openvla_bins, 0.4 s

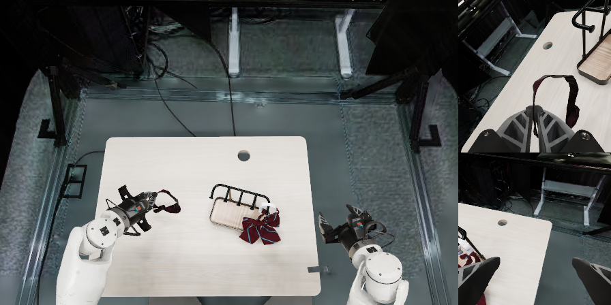R 305 175 1059, -21 -49 85, 96 -26 9, 82. L -237 134 1136, 44 -31 84, 50 86 5, 2. Camera 1312, 0 -41 -91

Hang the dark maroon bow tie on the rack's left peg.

128 128 128 128 128 128 255 155 133 119 155 136 137 0
